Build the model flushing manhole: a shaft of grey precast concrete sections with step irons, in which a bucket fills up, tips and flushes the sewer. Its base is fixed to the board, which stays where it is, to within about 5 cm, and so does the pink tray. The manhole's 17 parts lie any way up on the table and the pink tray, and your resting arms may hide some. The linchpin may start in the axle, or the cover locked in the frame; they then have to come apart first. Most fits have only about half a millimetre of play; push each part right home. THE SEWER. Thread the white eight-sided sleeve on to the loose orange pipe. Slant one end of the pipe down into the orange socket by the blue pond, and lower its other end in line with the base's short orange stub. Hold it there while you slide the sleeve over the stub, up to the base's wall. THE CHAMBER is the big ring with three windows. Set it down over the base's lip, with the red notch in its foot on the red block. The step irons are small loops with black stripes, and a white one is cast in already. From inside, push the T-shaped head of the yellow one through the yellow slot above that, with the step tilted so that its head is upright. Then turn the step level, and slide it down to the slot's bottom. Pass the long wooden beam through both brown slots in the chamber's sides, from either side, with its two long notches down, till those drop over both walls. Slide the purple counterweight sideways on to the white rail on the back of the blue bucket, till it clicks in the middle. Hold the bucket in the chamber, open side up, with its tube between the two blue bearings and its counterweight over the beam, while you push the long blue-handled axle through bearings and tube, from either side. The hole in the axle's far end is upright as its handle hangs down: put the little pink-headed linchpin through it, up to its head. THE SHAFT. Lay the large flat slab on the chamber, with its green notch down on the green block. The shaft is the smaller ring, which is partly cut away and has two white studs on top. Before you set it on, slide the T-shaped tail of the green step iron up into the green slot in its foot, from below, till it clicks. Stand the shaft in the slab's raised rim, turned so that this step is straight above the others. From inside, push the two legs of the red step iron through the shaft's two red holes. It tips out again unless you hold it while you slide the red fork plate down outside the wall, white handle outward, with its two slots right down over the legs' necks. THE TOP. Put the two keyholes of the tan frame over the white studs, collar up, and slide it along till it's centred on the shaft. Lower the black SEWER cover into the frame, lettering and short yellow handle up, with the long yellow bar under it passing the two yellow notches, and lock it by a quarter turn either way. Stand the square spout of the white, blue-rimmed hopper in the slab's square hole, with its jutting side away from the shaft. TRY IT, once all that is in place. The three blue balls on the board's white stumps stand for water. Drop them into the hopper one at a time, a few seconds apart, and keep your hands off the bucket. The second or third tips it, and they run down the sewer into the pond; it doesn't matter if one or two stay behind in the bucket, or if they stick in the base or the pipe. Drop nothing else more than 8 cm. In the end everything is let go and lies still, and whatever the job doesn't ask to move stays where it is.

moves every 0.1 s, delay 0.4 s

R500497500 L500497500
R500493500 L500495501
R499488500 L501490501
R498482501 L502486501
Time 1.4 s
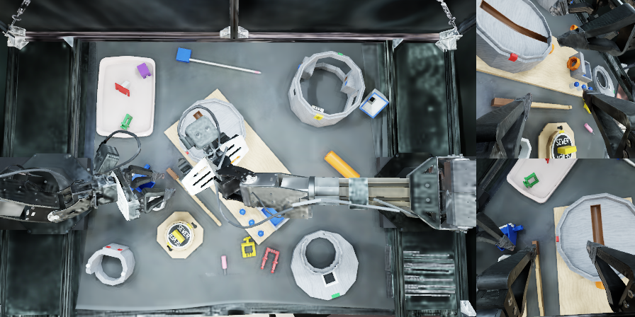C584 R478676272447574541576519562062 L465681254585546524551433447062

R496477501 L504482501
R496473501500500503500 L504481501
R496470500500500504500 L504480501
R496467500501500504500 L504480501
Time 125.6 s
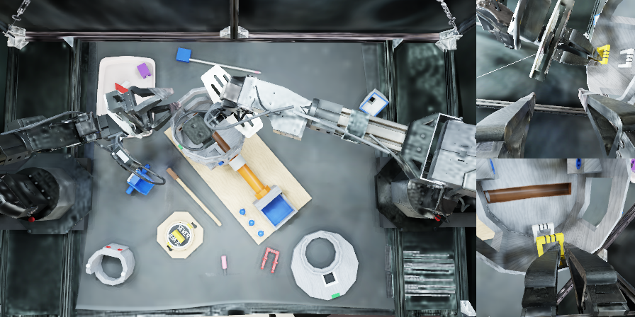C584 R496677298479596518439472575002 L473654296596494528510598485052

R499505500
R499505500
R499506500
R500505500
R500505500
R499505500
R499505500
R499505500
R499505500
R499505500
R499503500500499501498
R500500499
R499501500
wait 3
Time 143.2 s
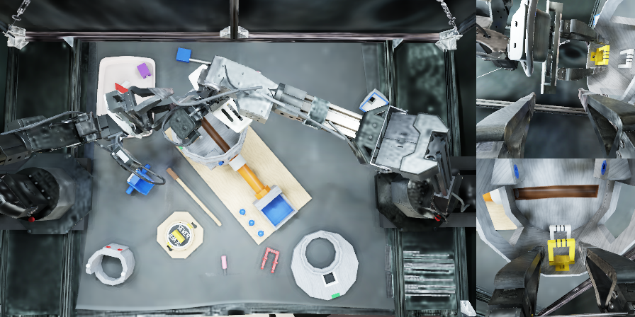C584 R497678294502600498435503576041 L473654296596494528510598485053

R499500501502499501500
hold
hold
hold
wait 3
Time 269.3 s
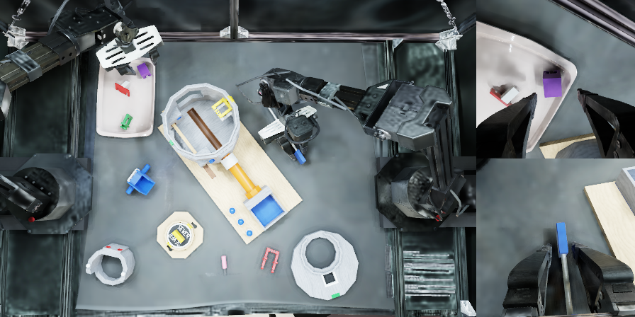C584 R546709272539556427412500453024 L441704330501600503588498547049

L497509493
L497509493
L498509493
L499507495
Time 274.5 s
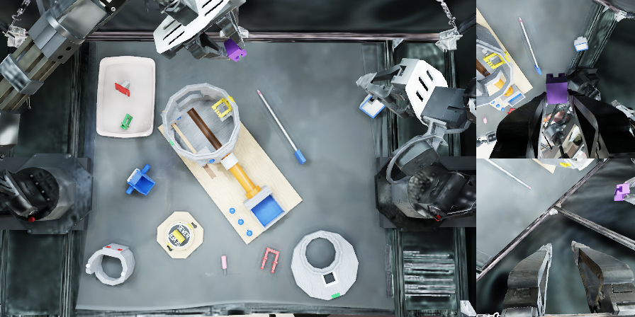C584 R556625294442571539432431524024 L505630307556583496577450539024

R496506503 L504570531495482517490
R497506503 L500570530496482517490
R498504502 L498570529497482518490
R500502501 L494569526498482518490
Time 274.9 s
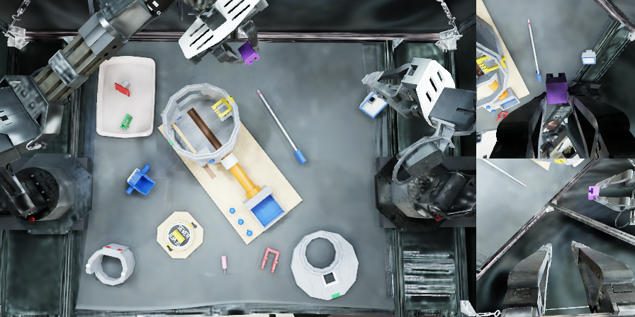C584 R556625294441570540433430524024 L509648314542591496576467555024

L491568524498483517490
L490560520499485515490
L489551518500487513490
L489540515501489510490
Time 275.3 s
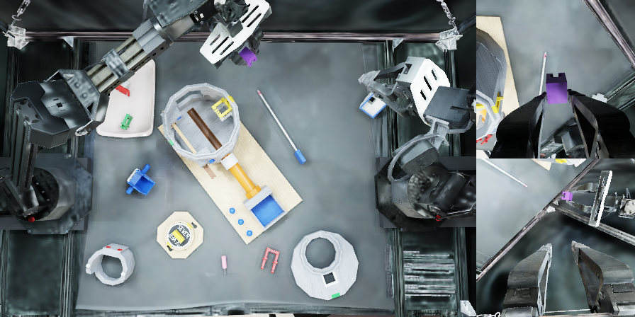C584 R555627295442571539432431525024 L509674324521598498566487574024

L489533513501491508490
L491526510502493506490
L493524508501495504490
L495519506501497503490
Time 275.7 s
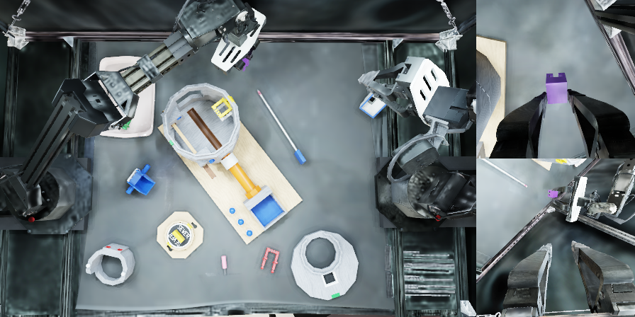C584 R555627295442571539432431525024 L506694329505600499554498584024

L495517504
L495510503
L496505502
L496502502
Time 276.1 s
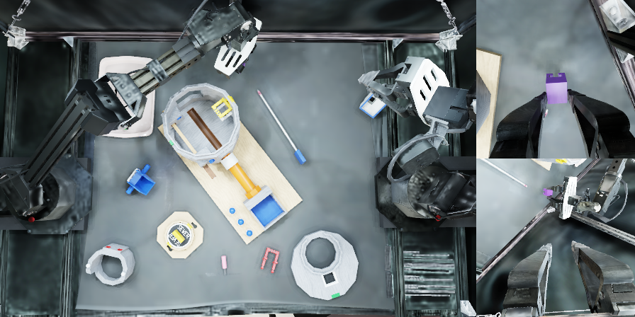C584 R555627295442571539432431525024 L505703331500600500549500587024

L496501502
L496502502
L496501502
L496501502
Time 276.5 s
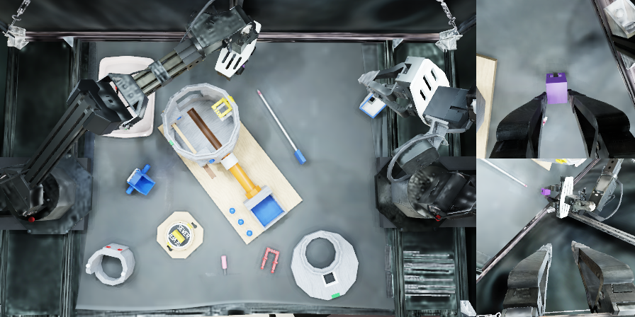C584 R555627295442571539432431525024 L505705331499600501549500587024

L497500502
L498499502
L499498502
L500498501
L500498501
L501498500
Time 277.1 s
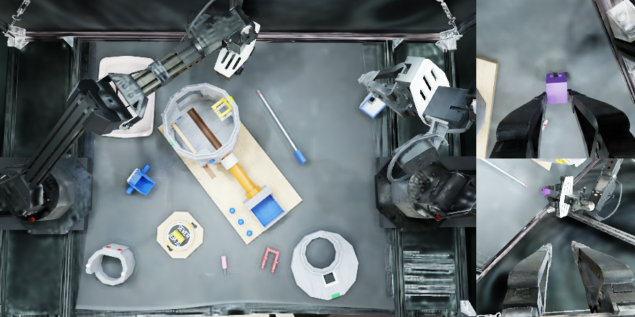C584 R555627295442571539432431525024 L504706331498600500548501587024

L501498500
L500498500
L501498500
L500498500
L501497500
L501498501
L501500501
L501503500500501499490
L501505501
L500505500
L500502500
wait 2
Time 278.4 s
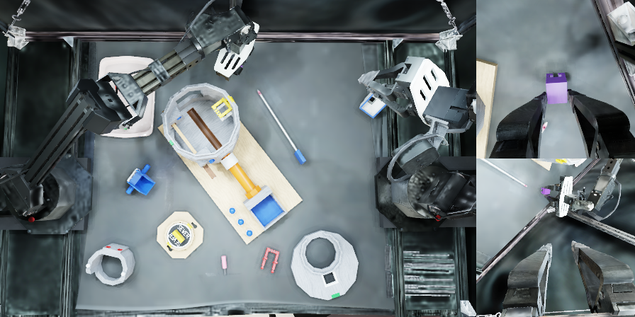C584 R555627295442571539432431525024 L504707332499600501548500588024

L499502500
hold
hold
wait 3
L500501499499500500516
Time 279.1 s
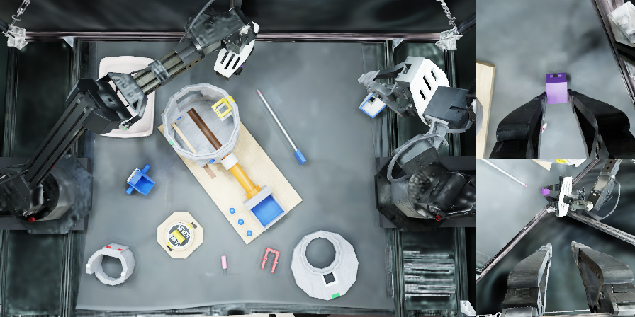C584 R555627295442571539432431525024 L504707332499600500549500587024

L500501499499500500516
L500501500500500500513
hold
hold
hold
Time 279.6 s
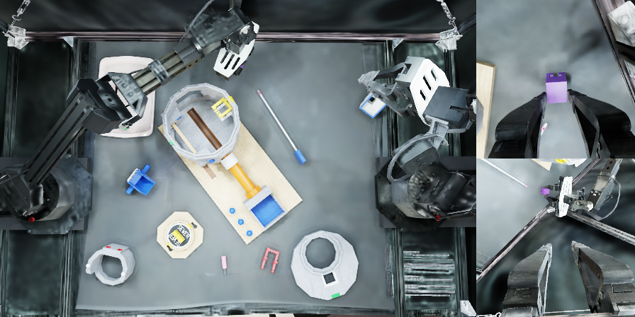C584 R555627295442571539432431525024 L504707331499600500549501587036

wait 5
L502494498
L505488497501501498500
L511476493502501497524
L516464488502502495524
L524449479503504493513
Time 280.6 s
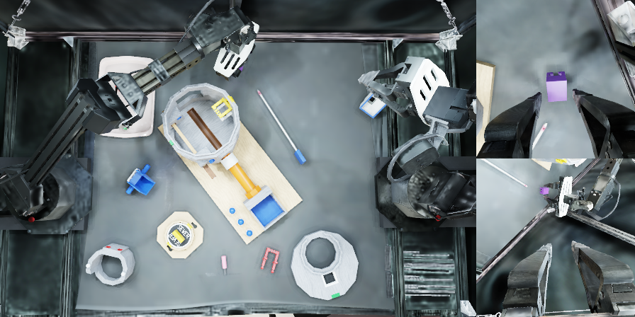C584 R555627295442571539432431525024 L504707332499600500549500587038

L532442471504505491500
L537441461505506488500
L538440456505507487500
L538439450505507486500
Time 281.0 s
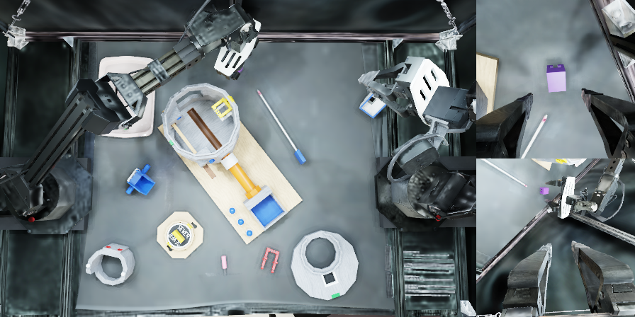C584 R555627295442571539432431525024 L506700330502600501550498587061

L535442447504507486500
L532440445504508485500
L529441442503508486500
L525442441502508486500
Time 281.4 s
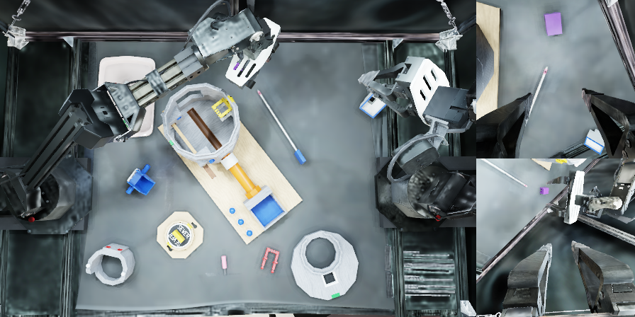C584 R555627295442571539432431525024 L518681317515599506555487582061

L522442440502507486500
L518441438501508485500
L514442438500508485500
L510443437499508485500
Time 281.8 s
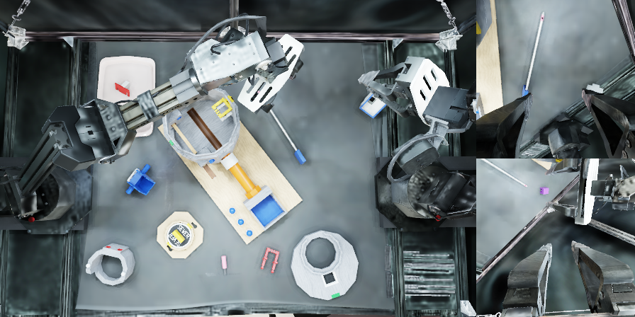C584 R555627295442571539432431525024 L528663298530595508559474576061

L507444437499508486500
L502445435499508487500
L498446434498508487500
L490456432497507490500
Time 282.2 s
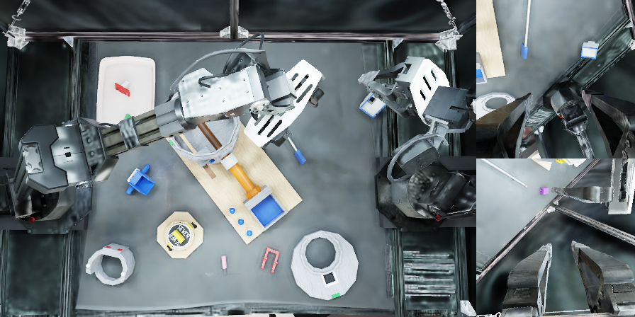C584 R555627295442571539432431525024 L534641276549587505560462570061

L484468430496507494500
L477508446496502506500
L473543462497498516500
L468565480500495522500
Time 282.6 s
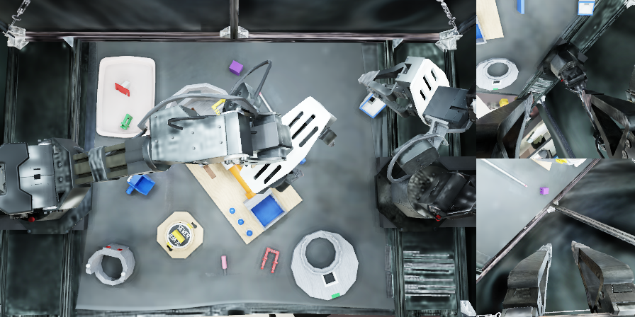C584 R555627295442571539432431525024 L533626257559580500560456566061

L465571489502494524500
L460568492503494524500
L456567493504494524500
L450563495505494523500
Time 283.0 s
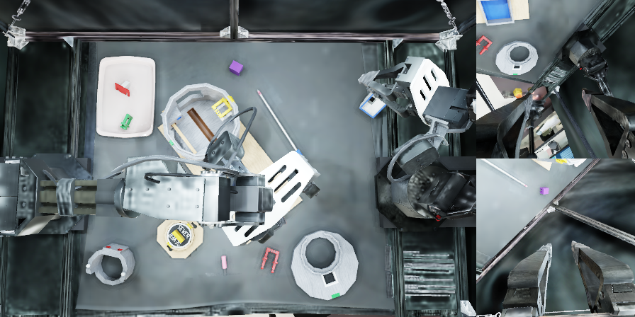C584 R555627295442571539432431525024 L524635242548588497565467569061

L447560497506494523500
L442555498507494523500
L439552500508494523500
L435548503509495523500
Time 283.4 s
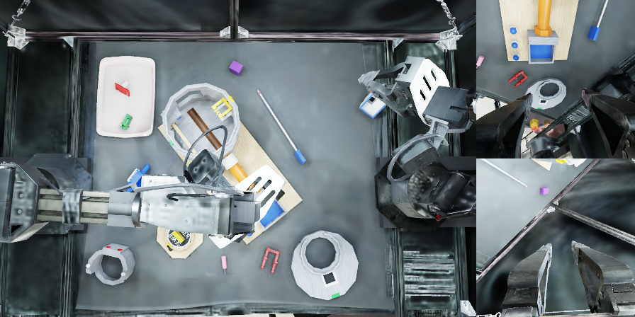C584 R555627295442571539432431525024 L509659241520598504566483574061

L433545504510495522500
L431540507511496522500
L428537509512496522500
L429534512512497520500
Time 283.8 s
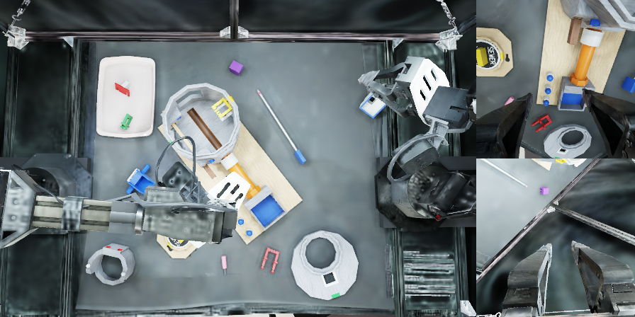C584 R555627295442571539432431525024 L488677242492599514562494578061

L430532514512498519500
L445526512510499514500
L458520509507500511500
L476512504504500507500
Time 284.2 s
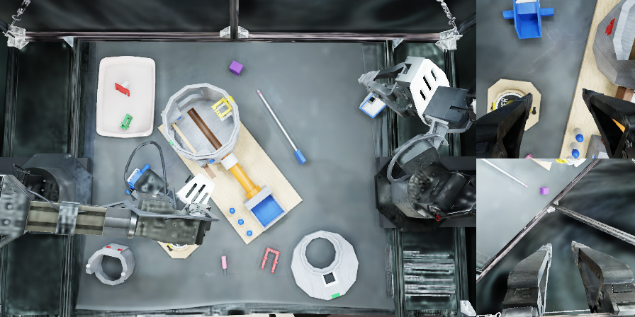C584 R555627295442571539432431525024 L464690246467591525558499581061

L488507501502500504500
L495504499
L496504499
L496504499
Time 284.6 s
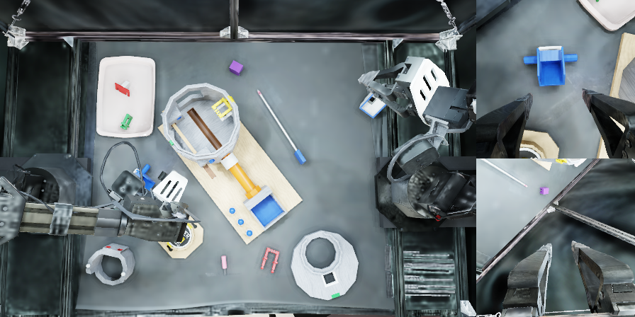C584 R555627295442571539432431525024 L449696250456584532557499582061

L496504499
L496503498
L497503499
L498502500
L499502500
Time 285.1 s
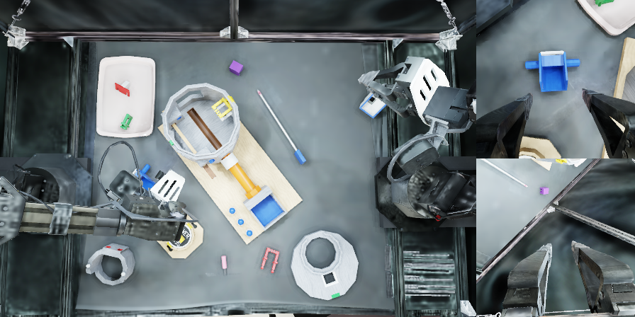C584 R555627295442571539432431525024 L448697250455583533557499582061

hold
hold
hold
hold
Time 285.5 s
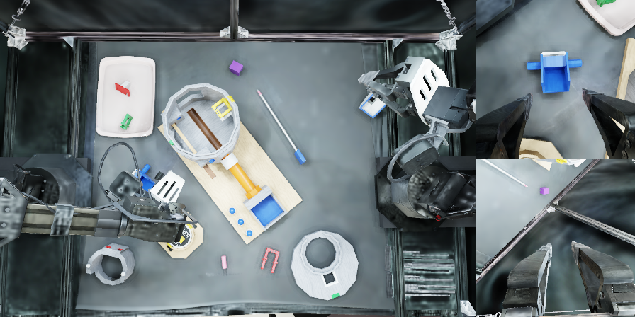C584 R555627295442571539432431525024 L448697250454583533557499582061

L497504502
L494510504
L493513506
L493513506
L494511506
L496509506
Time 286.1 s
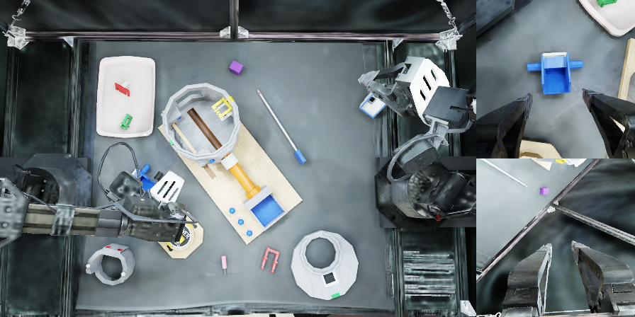C584 R555627295442571539432431525024 L446699250454582533558499582061

L497506505
L497506504
L497506504
L496507505
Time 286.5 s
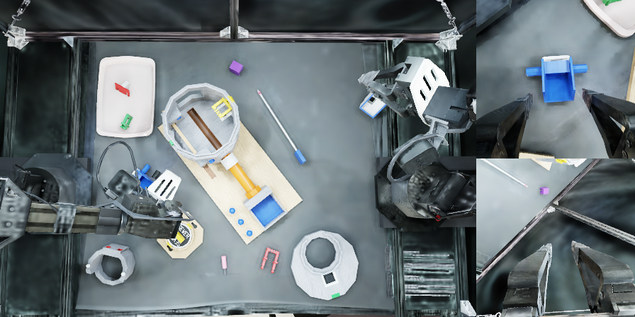C584 R555627295442571539432431525024 L445703251454582533558499581061

L496507505
L497505504
L498503503
L499501502
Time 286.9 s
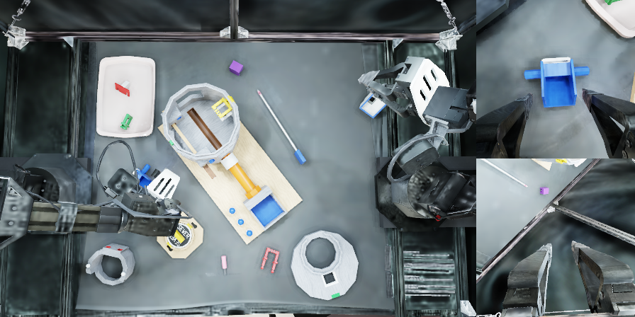C584 R555627295442571539432431525024 L444704252454582534558499581061

L499501502
L499501502
L500501502
hold
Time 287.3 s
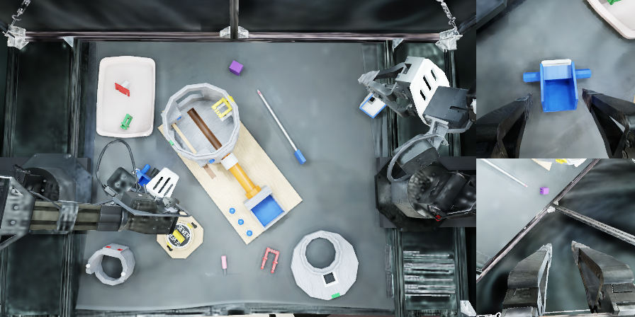C584 R555627295442571539432431525024 L443706252454582533558499582061

hold
hold
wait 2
L500500500500500500460
L500500500500500500460
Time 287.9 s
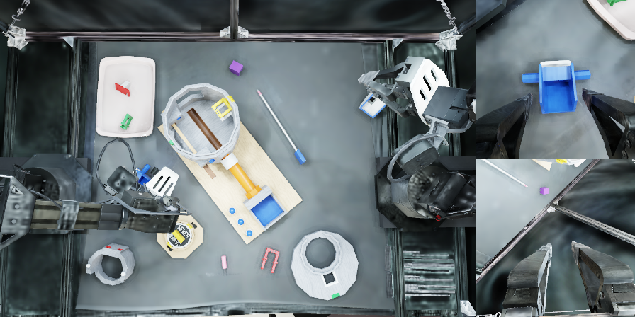C584 R555627295442571539432431525024 L443706253454582533557499582061

L500500500500500500460
L500500500500500500461
L500500500500500500461
L500500500500500500461
hold
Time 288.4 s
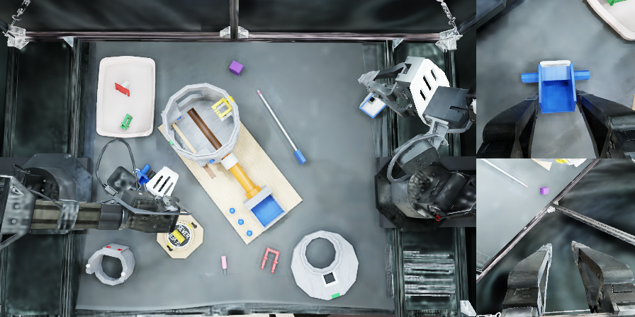C584 R555627295442571539432431525024 L443706253454582533557499582040

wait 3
L500497500
L501494500
L502482498499505499490
L503471496499509498490
L506476492499523498490
L507486487499535498490
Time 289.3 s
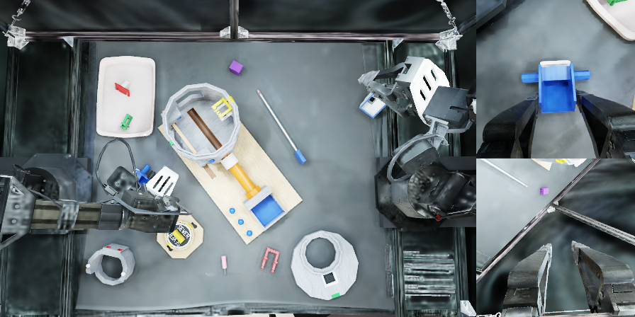C584 R555627295442571539432431525024 L443706253453582533557499582040

L505502488499531499490
L504513492500521499490
L503511497500510499490
L502506498500505500490
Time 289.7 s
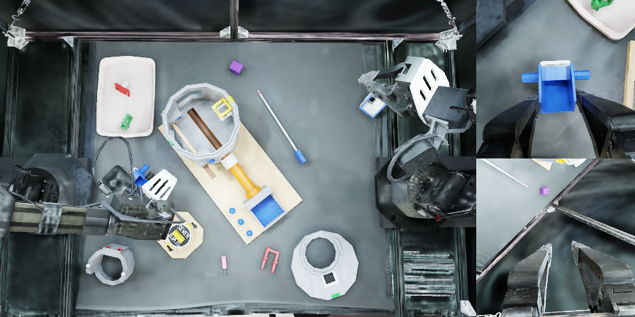C584 R555627295442571539432431525024 L443699252462583542574500567040

L501501498500503500490
hold
hold
L501500498
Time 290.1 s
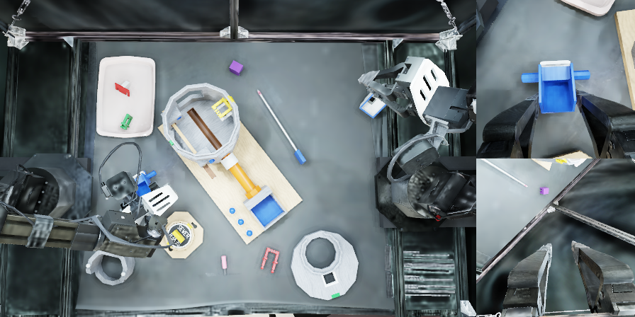C584 R555627295442571539432431525024 L444702250471583547584498555040

hold
hold
hold
hold
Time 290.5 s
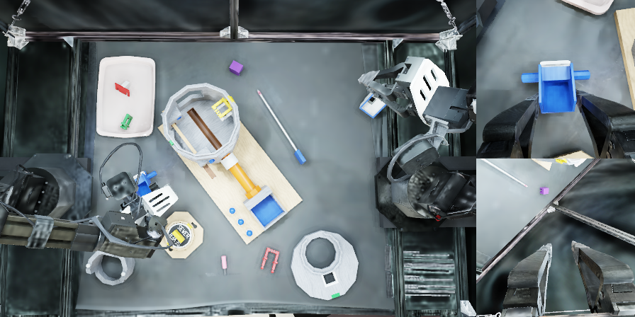C584 R555627295442571539432431525024 L444702250471583547584498554040

hold
L501503500
L501506500
L500505501
L500505501
L500507501
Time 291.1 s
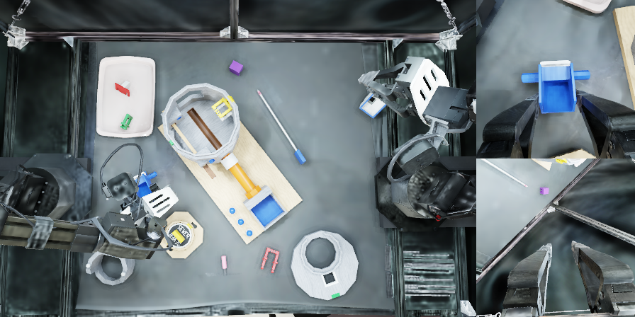C584 R555627295442571539432431525024 L444703249472583548585499553040

L500506501
L499503501
hold
hold
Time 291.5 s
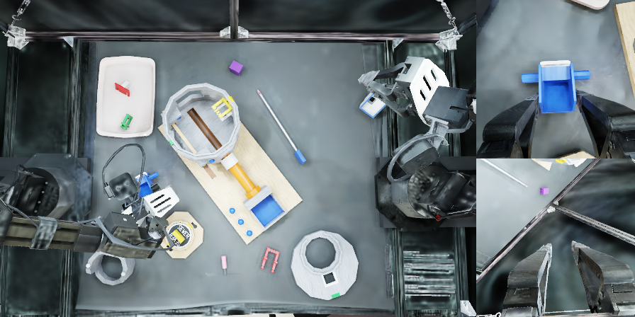C584 R555627295442571539432431525024 L445705249472583548586499552040

hold
hold
hold
hold
hold
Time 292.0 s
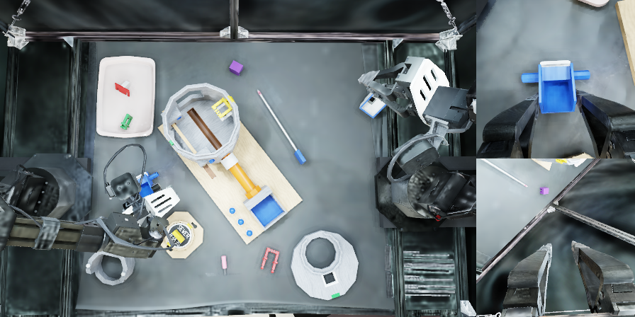C584 R555627295442571539432431525024 L444705249472583548586499552040

L500500500500500501516
L501500500500500501516
L500500500500500501514
hold
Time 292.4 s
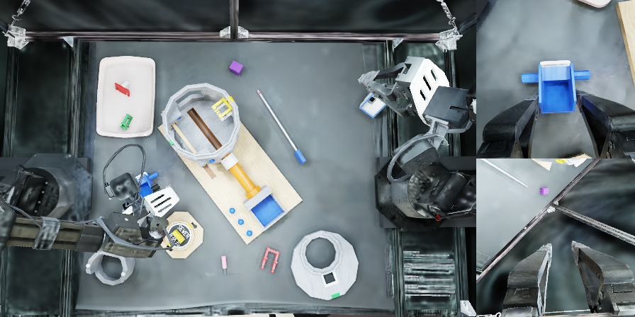C584 R555627295442571539432431525024 L444705250472583548585499552040

hold
hold
L502499500
hold
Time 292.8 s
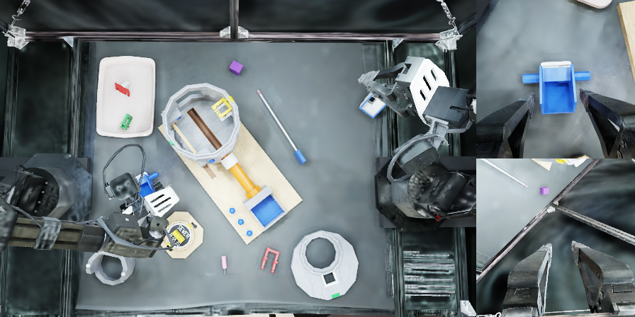C584 R555627295442571539432431525024 L444706250471583548585499552054

hold
hold
hold
L503494497
L504490494
